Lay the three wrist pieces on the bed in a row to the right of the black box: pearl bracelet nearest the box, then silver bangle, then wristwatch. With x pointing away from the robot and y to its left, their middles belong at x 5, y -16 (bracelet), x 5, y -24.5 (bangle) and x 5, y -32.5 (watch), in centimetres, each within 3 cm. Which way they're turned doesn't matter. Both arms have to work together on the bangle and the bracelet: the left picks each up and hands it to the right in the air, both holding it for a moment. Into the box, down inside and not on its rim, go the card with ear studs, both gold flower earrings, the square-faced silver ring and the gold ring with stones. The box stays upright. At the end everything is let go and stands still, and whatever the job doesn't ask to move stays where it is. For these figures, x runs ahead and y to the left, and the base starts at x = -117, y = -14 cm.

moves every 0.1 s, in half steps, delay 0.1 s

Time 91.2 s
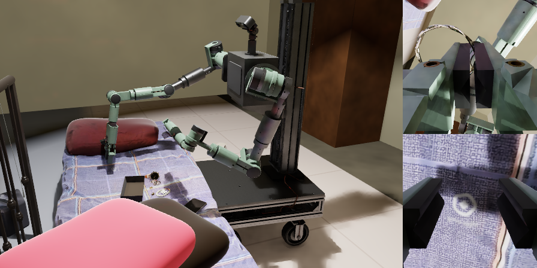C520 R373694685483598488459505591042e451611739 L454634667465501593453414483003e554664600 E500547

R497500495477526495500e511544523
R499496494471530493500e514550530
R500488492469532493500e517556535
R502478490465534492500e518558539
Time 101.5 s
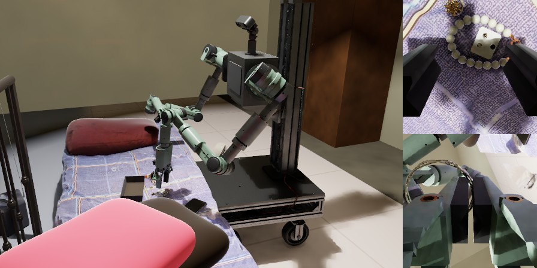C520 R457640675533519408538587531003e490660782 L452695621491599505544500590050e513647575 E500547

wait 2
R500506498502500502500e498500500
R498522491506498508500e493498494
R494542482513498513500e484494488
R492560474518496518500e481492483
R486578472523494526500e474490478
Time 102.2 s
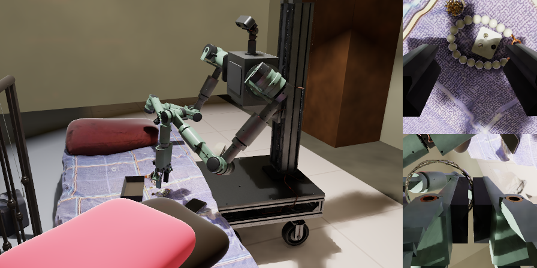C520 R456648672532530410529587540003e487659780 L452695621491599505544500590050e513647575 E500547

R479588473528492531500e469486473
R472598477533488536500e466482470
R462606485536486541500e464480467
R451606497537486543500e464478467
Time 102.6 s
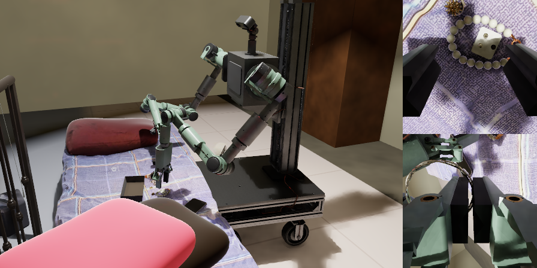C520 R451667668529555421505581558003e482656775 L452695621491599505544500590050e513647575 E500547

R441602509541484546500e463476465
R427596523545482547500e461472463
R414580534545482547500e461470463
R404564544547482547500e463470465
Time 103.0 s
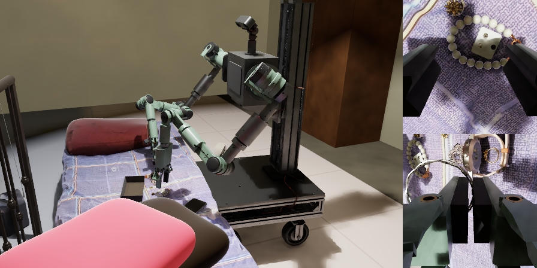C520 R434691673510586450468550580003e473650767 L452695621491599505544500590050e513647575 E500547

R396546552547482547500e465468463
R391524557545482545500e469468466
R395506558544484541500e470468469
R399490555541486538500e474470472
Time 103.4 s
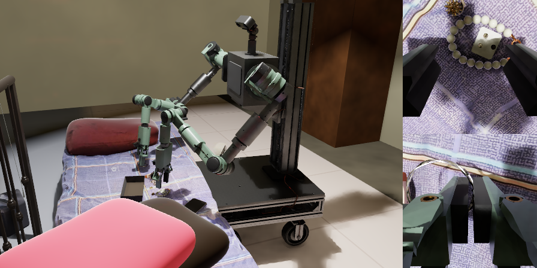C520 R415697683486597479448511585003e467644761 L452695621491599505544500590050e513647575 E500547

R407476551537488535500e477474476
R418470545532490530500e480476479
R434470538528492523500e484480482
R455476529519496515500e489484487
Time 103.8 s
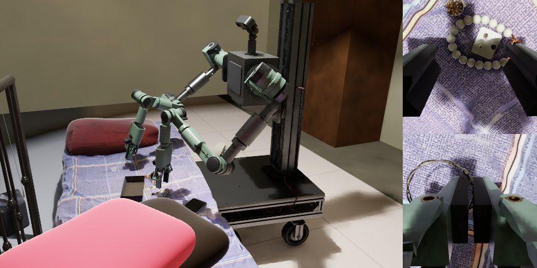C520 R396693694464593502442476578003e462639756 L452695621491599505544500590050e513647575 E500547

R472482514510498508500e494492492
R491494504e498498498
hold
hold
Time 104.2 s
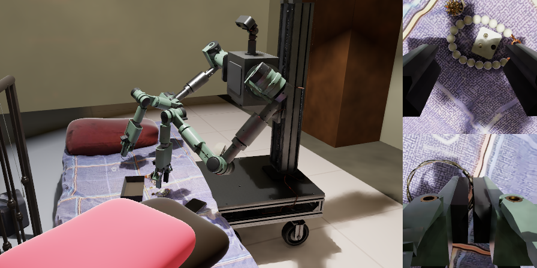C520 R391690697459591508443467575003e461637754 L452695621491599505544500590050e513647575 E500547

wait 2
L498502500498504500500e498500502
L492510498497512497500e490496506
L486518497495522493500e481490510
L484524496492530488500e472484516
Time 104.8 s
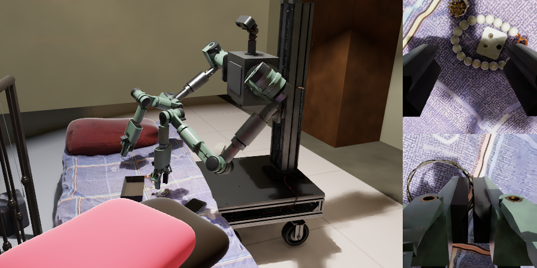C520 R391690697459591508443467575003e461637754 L450698620494600502553501585050e510646576 E500547

L482526496492534488500e469480520
L480522496494536488500e469480518
L485520495497532487500e471480518
L489514495498524489500e478484516
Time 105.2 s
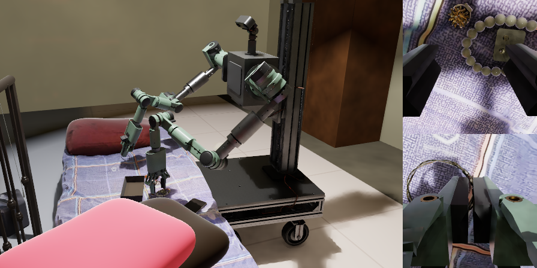C520 R391690697459591508443467575003e461637754 L447703619504600498574498568050e505642579 E500547

L493508496497514495500e486490509
L496502501e493496503
hold
hold
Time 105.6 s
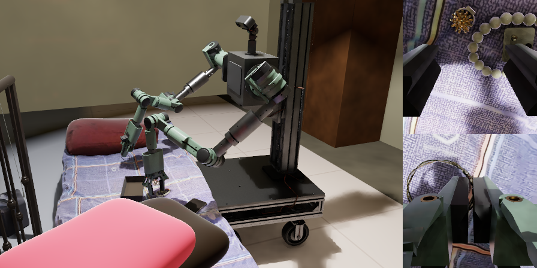C520 R391690697459591508443467575003e461637754 L446704618506600497577498563050e503641581 E500547

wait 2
R500510500 L502502500500498500495
R500518500 L502504500500500500495
R500520500 L502506500500500500492
R500522500 L502506500500500500492
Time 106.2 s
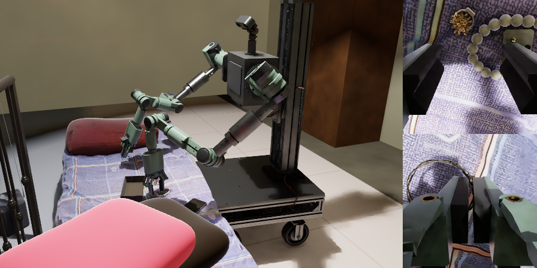C520 R391692697459591508442467575003e461637754 L446704619506600497577498563044e503641581 E500547

R500522500 L500504502500500500492
R500522500 L500504502500500500492e494494490
R500522500 L502504502500500500492e494494488
R500520500 L502506500500500498492
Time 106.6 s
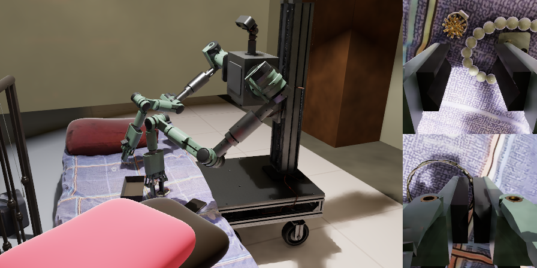C520 R391696697459591508442467575003e462638755 L446705620506600497577497563031e503641580 E500547

R500520500 L500510500500500500494
R500522500 L500512500
R502516500 L500510500
R502510500 L500508500
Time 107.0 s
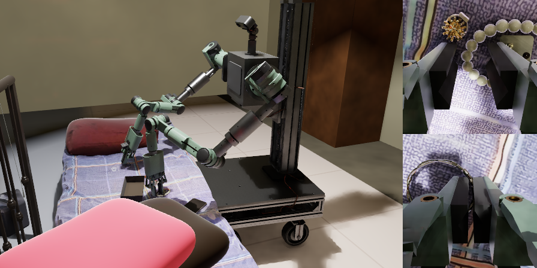C520 R391701697459591508442467575003e463639755 L446706620506600497577497563023e503640580 E500547

R500508500 L500508500
R500510500 L500508498
R500506500500500502514 L502506500500500498495
R500502500500500500512 L502502500500500498495e496496491
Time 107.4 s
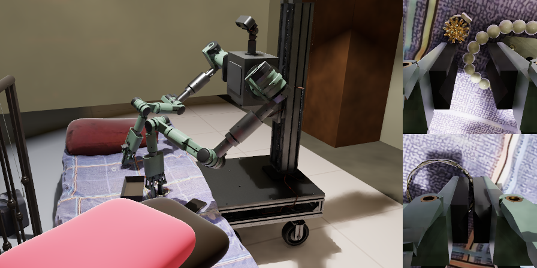C520 R391702697458591508442467575006e464640755 L446708620506600497577497563022e503641580 E500547

R500502500500500500509 L500500500500500500492e498496491
L498502498500500502492
L500502500500500500493
L500502500500500500495
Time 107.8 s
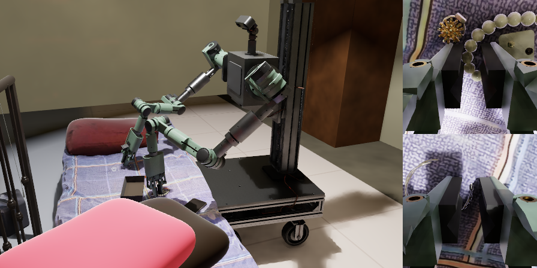C520 R391703697458591508442467575014e464640755 L447708620507600498578496563013e502640579 E500547

L498500500500500500495
L498500498500500500495
R500490500 L498496498500500500506
R500480500 L500490500
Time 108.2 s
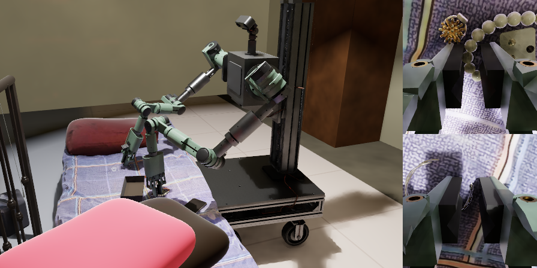C520 R391702697458590508442467575014e464640755 L446708620507600498578496563012e502640579 E500547

R502478502 L500484500
R500476500 L500480500
R500476500500500500528 L500480500
R500476500500500500528 L500482500
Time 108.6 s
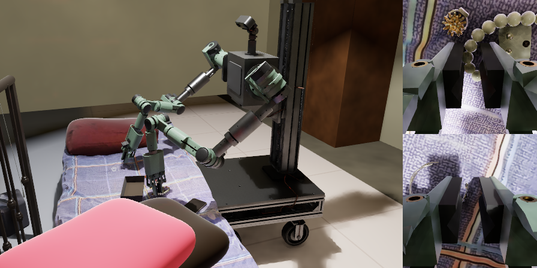C520 R391697697458590508443466575018e463639755 L447705619507600497578497563012e502639579 E500547

R500476500500500500519 L500482500
R498476500 L500482500
R498476500 L498482500
R500476500 L498482500
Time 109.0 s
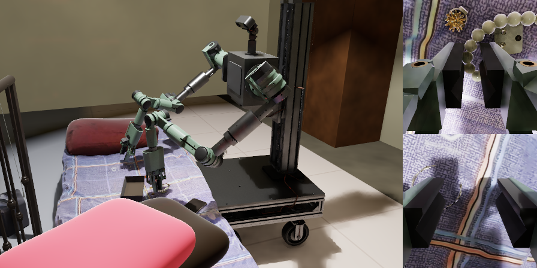C520 R391692697458590508443466575041e462638754 L447701619507600497578497563012e501638579 E500547

R500486500 L500486500
L500492500e494494490
L500492500e494492488
Re508504492 L500492500
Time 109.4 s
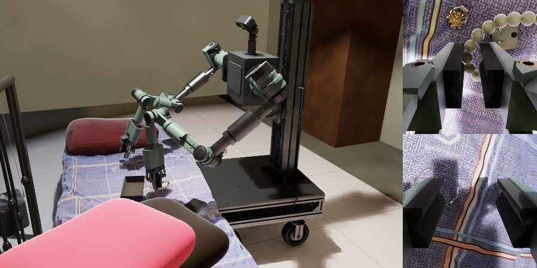C520 R391689697458590508443466575041e461637754 L447698619507600497578496563012e499637578 E500547

Re508504492 L500494500
hold
hold
hold
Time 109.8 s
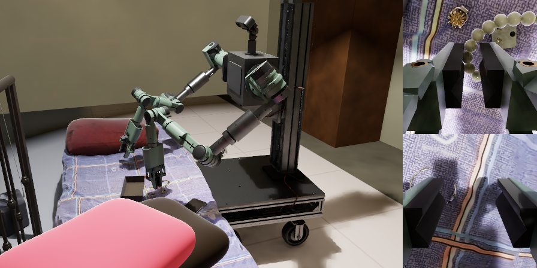C520 R391689697458590509443466575041e462637753 L447697619507600497578497563012e500637578 E500547

hold
L503500523508500500500e505506503
L513498581531506501500e520522513
L523486651557510501500e538540523
L533458700581510504500e556554535
L527410717596506509500e574562543
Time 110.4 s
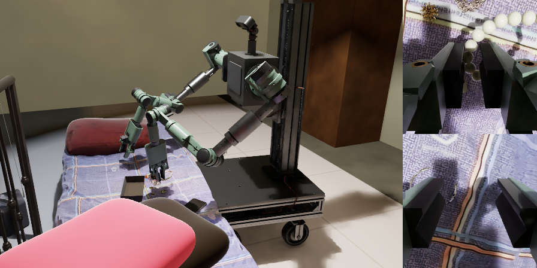C520 R391689697458590509443466575041e462637753 L450692649505593536582475552012e507644583 E500547

L511360697604496513500e585562552
L487322649605484517500e592560556
L466308580598472518500e598552557
L451320516586466517500e592542556
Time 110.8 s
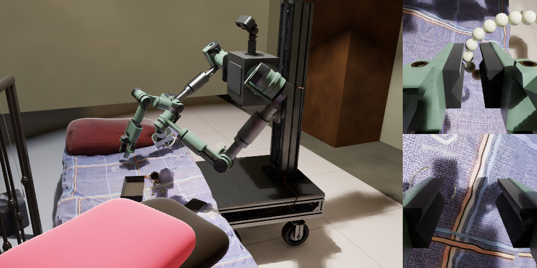C520 R391689697458590509443466575041e462637754 L449661679492549587583456533012e522654592 E500547

L448352468570462516500e581530549
L455394447551466511500e565520539
L473444457527478506500e538510523
L492484482510492502500e513504507
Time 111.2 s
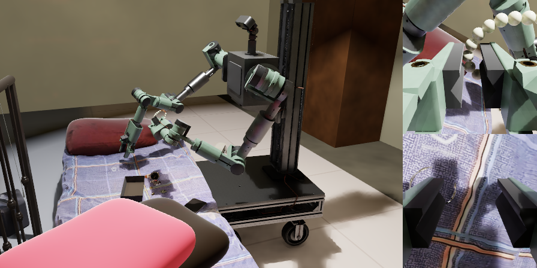C520 R391689697458590509443466575041e462637754 L438631673464502593581450532012e537661601 E500547

hold
hold
hold
hold
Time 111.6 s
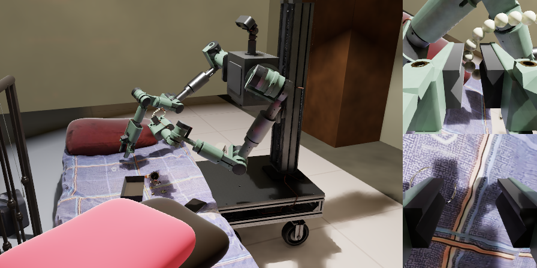C520 R391689697458590509443466575041e462637754 L439630673464500593581450531012e539661602 E500547

R502502498498502498500e500500500
R512508492491504494500e501504504
R524514483481508492500e505512513
R539518472474514486500e508516520
R548518468468518480500e509520525
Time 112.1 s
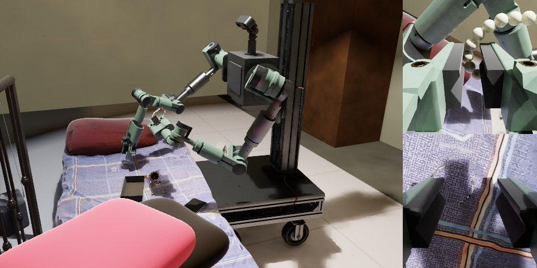C520 R396692693465594499446480582041e463639756 L439630673464500593581451531012e539661602 E500547

R556514461460520477500e513526532
R563506459457524474500e518528537
R567492458454528469500e520530539
R568476460451530464500e521530544
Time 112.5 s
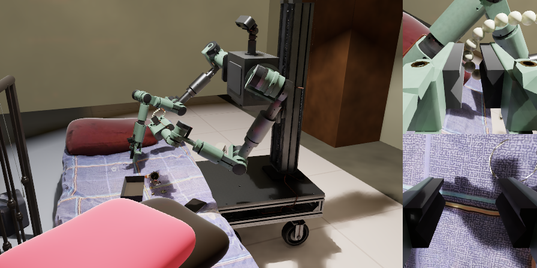C520 R410692684482594473463519591041e467645763 L439630673464500593581451531012e539661602 E500547

R568460464449530462500e524530548
R564446469450530460500e525530551
R562430479452530458500e527530551
R558416488452530456500e529528552
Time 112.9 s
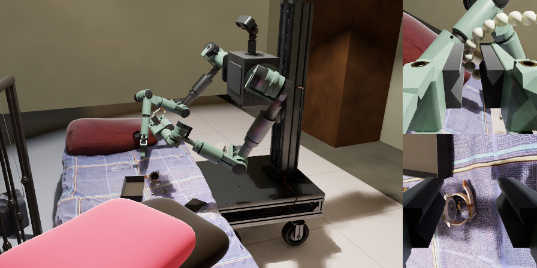C520 R424680676498581441497559581041e472651773 L439630673464500593581451531012e539661602 E500547

R553406500454528457500e531526552
R549400511456524457500e531522552
R545396520460520458500e530520550
R542396530464516459500e530516548
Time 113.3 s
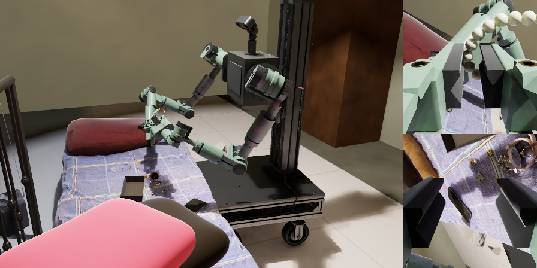C520 R434660677507559420530576558041e478655783 L439630673464500593581451531012e539661602 E500547

R539400535466514462500e529514545
R538408539471510465500e529512543
R536418539476506470500e525510536
R529430535479504475500e522508532
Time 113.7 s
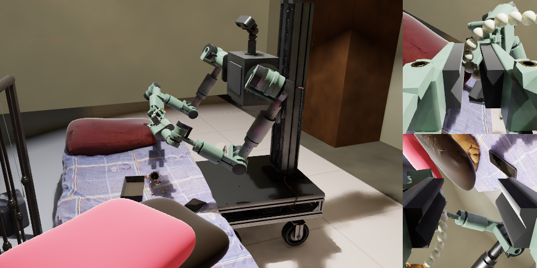C520 R443637685512533406559574534041e484658793 L439630673464500593581451531012e539661602 E500547

R524446530484504480500e519506527
R517460524489502485500e514504520
R511478515494500492500e508502510
R505494505e503502503
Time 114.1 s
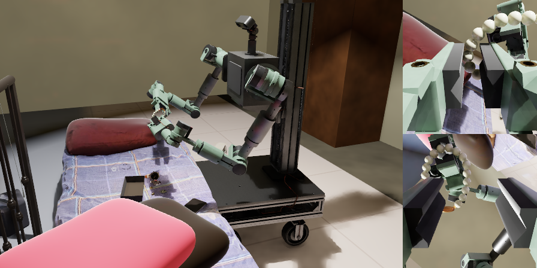C520 R447628690514523404567569526041e487659797 L439630673464500593581451531012e539661602 E500547

hold
hold
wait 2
R500502492500500498495
R502502482501498496495
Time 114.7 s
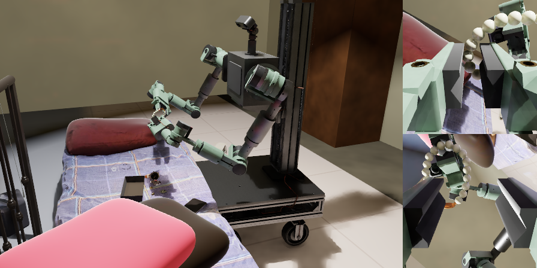C520 R447628690514523404568569526040e487659797 L439630673464500593581451531012e539661602 E500547

R502502480501498496492
R502502480501498496492
R504502480501498494492
R504502480499500494494
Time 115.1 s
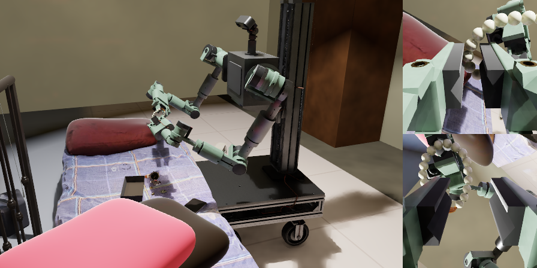C520 R447628686516523404570566528028e486658794 L439630673464500593581451531012e539661602 E500547

R501502488
R500502490500498498500
R501502486
R503502488
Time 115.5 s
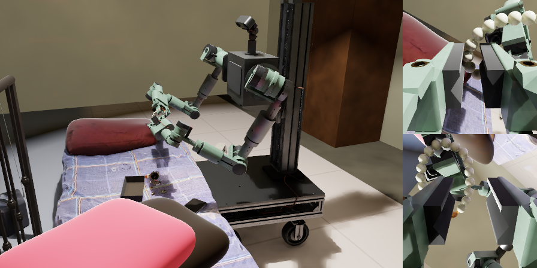C520 R448628684517523404571565528026e486658792 L439630673464500593581451531012e539661602 E500547

R503502488501500496500
R501502488
R503502488500498498500
R502502492
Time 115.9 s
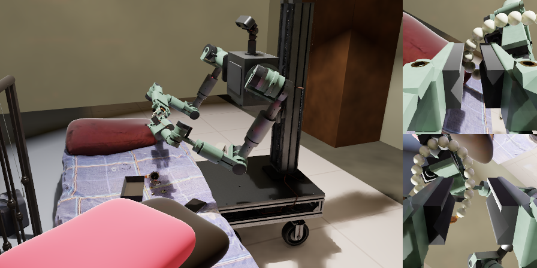C520 R448628681518523404572563528026e485658790 L439630673464500593581451531012e539661602 E500547

R501502494
R500502492
R502502490
R501502494
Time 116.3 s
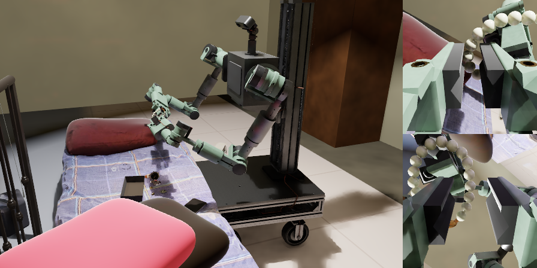C520 R448629679518523404572563529026e485658789 L439630673464500593581451531012e539661602 E500547

R501502494
R502502492
R502502490
R502502492
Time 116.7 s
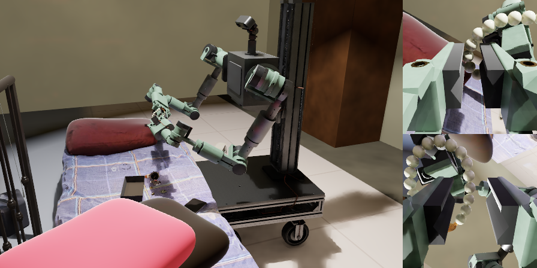C520 R449629678518523404572563529026e485658788 L439630673464500593581451531012e539661602 E500547

R501502494
R500504492
R500504490
R502502492
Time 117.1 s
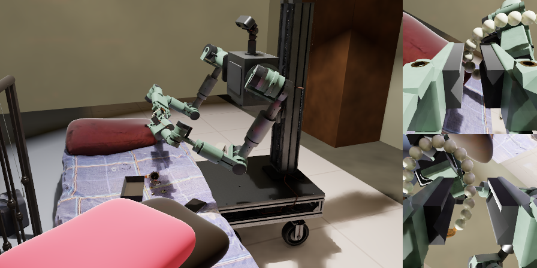C520 R449630676518523404572563529026e485658787 L439630673464500593581451531012e539661602 E500547

R501500496500500500495
R500500500500500500495
R500500500500500500492
R500502500500500500492
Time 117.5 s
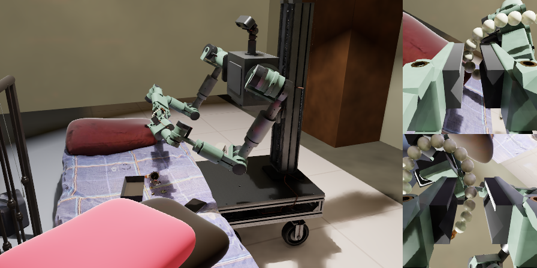C520 R449630675518523404572563529020e485658787 L439630673464500593581451531012e539661602 E500547

R500502500500500500492
R500500500500500500493
R500500500500500500495
R500500500500500500495
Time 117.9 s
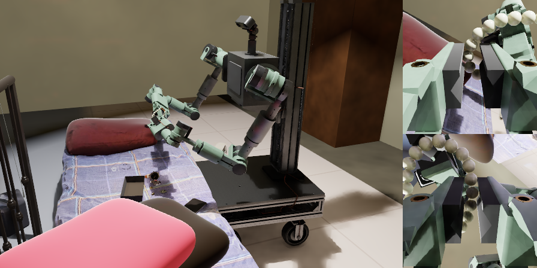C520 R449629675518523404572563529010e485658787 L439630673464500593581451531012e539661602 E500547

R500502500500500500495
R500502500500500500495
R500500500500500500506
hold
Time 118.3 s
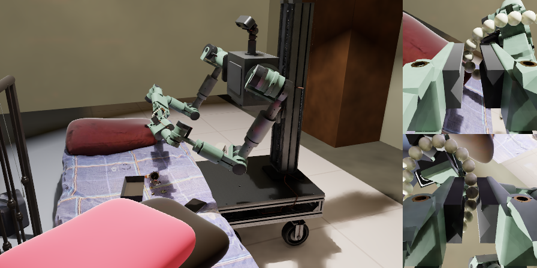C520 R449629675518523404572563529009e485658787 L439630673464500593581451531012e539661602 E500547

hold
hold
L500500500500500500514
L500500500500500500511
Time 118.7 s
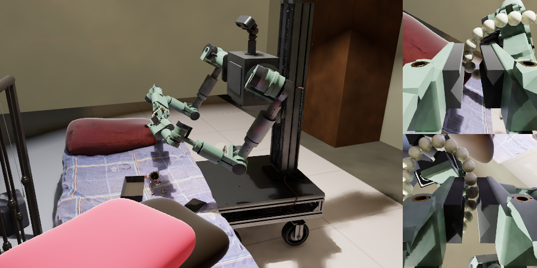C520 R449630675518523404572563529009e485658787 L439630673464500593581451531013e539661602 E500547

L500500500500500500508
hold
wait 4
R498500508 L501502494
R497498514 L505502487
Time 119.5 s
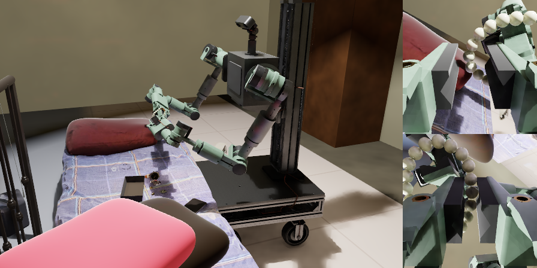C520 R449629676518523404572563529009e485658787 L439630673464500593581451531021e539661600 E500547

R497498514 L505500485e503506449
R500498508 L502500492e503506439
R500494508 L505498489498500500522
R498490510 L506488483500500500522
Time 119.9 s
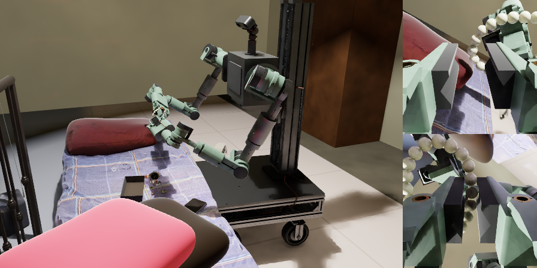C520 R449629678518523404572563529009e485658788 L439630670464500593581450531028e540662592 E500547

R497488512 L506486483500500500515e498500446
R497488512 L506486483e498498434
R498490508 L505496489
R499494506
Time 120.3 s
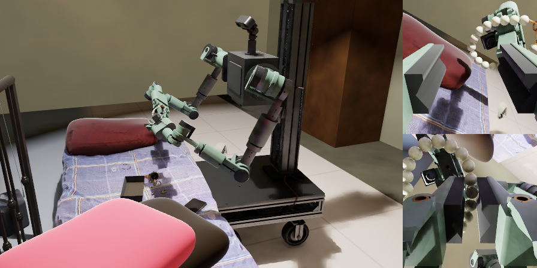C520 R448627680518523404572563529009e484658789 L440627667464500593581450531042e540662584 E500547

R499494506 Le497496467
R499494506 Le497496458
R499496504
hold
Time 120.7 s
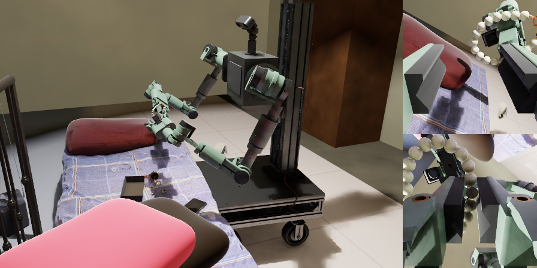C520 R448625681518523404572563529009e483657790 L441627666464500593581450531042e540661579 E500547

hold
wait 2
L506514512494504499500e492498498
L524554538479516493500e473492494
L548606558458528486500e451482491
